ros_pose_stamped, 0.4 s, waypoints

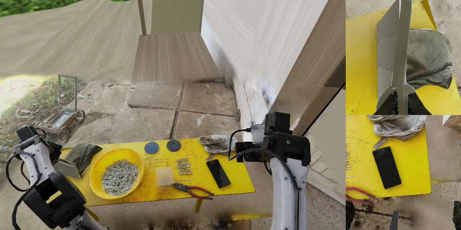R 272 -278 307, 47 -2 -88, -1 -100 2, 94. L 334 561 177, 37 30 -88, 92 -27 30, 9. Camera -78 -4 871, 70 2 -71, 1 -100 -2
right_pose: {position: {x: 0.2721, y: -0.2782, z: 0.3069}, orientation: {x: 0.970, y: -0.002, z: 0.241, w: 0.009}}
right_gripper: {position: 0.0940}
left_pose: {position: {x: 0.3340, y: 0.5607, z: 0.1767}, orientation: {x: -0.758, y: -0.604, z: -0.245, w: 0.001}}
left_gripper: {position: 0.0094}

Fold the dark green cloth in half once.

right_pose: {position: {x: 0.2720, y: -0.2781, z: 0.3070}, orientation: {x: 0.970, y: -0.002, z: 0.241, w: 0.008}}
left_pose: {position: {x: 0.3705, y: 0.5578, z: 0.1508}, orientation: {x: -0.762, y: -0.613, z: -0.180, w: 0.105}}
left_gripper: {position: 0.0043}
